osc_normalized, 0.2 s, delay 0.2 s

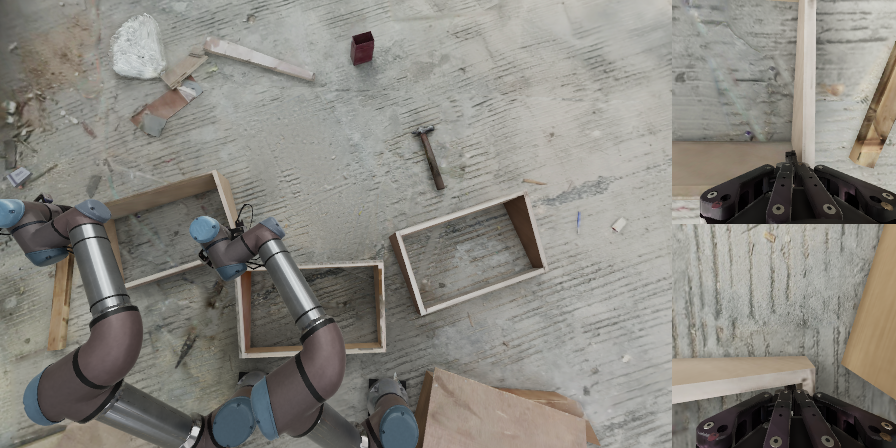R 529 367 44, -6 9 -99, -94 -33 3, 0. L 600 866 118, 16 11 -98, -37 93 5, 0. Camera 439 -37 1120, 18 1 -98, 5 -100 0

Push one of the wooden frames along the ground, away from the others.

[-0.065, 0.035, -0.001, 0.010, 0.031, 0.024, 1.00, -0.033, 0.026, 0.004, 0.004, -0.006, -0.017, 1.00]
